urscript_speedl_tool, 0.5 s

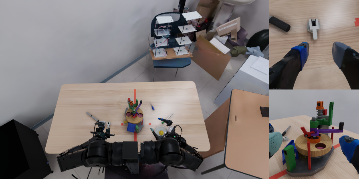R 115 1042 360, -79 -16 59, 60 1 80, 83. L -231 1146 366, 13 71 69, 99 -4 -15, 31. Camera 1224, -2 86 52, 100 2 0

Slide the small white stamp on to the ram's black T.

speedl(in_tool([-0.002, 0.001, -0.001, 0.00, 0.00, 0.00]), a=5) # right
rq_move(24) # right
speedl(in_tool([-0.021, -0.006, 0.031, 0.14, -0.16, -0.07]), a=5) # left
rq_move(185) # left
